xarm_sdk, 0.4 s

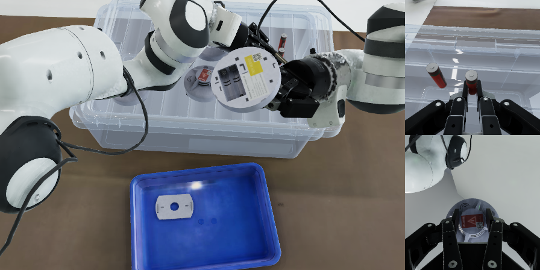R 338 -26 453, -55 71 45, -75 -65 11, 45. L 628 -115 202, 6 -82 -57, -100 -7 0, 13. Camera 1 13 910, 50 4 -87, 7 -100 -1
right.set_servo_cartesian([337.9, -26.2, 453.4, 13.7, 62.5, 143.1])
right.set_gripper_position(436)
left.set_servo_cartesian([628.3, -114.8, 201.9, -179.7, -55.5, -86.5])
left.set_gripper_position(130)

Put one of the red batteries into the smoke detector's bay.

right.set_servo_cartesian([337.9, -26.3, 453.2, 13.8, 62.7, 143.1])
right.set_gripper_position(50)
left.set_servo_cartesian([624.6, -112.1, 205.9, -179.8, -55.0, -86.3])
left.set_gripper_position(2)
